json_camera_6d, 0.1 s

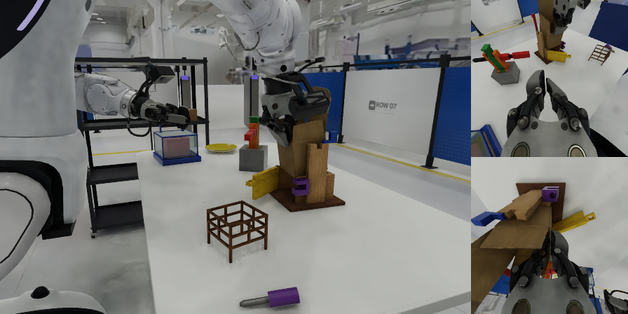R 107 -32 677, 16 93 34, -95 24 -21, 2. L -132 -98 806, 90 30 -32, -39 22 -89, 0. Camera 267, 0 -97 -24
{"right": {"position": [0.107, -0.032, 0.677], "rotation": [0.273, 0.284, -0.919, -0.948, 0.241, -0.207], "gripper": 0.002}, "left": {"position": [-0.132, -0.098, 0.806], "rotation": [0.194, -0.930, -0.312, -0.391, 0.218, -0.894], "gripper": 0.000}}

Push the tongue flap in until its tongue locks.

{"right": {"position": [0.106, -0.027, 0.678], "rotation": [0.268, 0.252, -0.930, -0.948, 0.243, -0.207], "gripper": 0.000}, "left": {"position": [-0.132, -0.098, 0.806], "rotation": [0.194, -0.930, -0.312, -0.391, 0.218, -0.894], "gripper": 0.000}}
